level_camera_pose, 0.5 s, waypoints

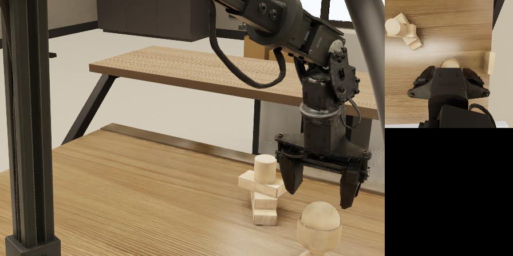R 139 255 505, 13 98 18, 83 -1 -55, 51. Camera 352, 0 35 94, 100 0 0
R535564376513598518583499445051

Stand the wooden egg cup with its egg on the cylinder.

R535574376512598518583500445051
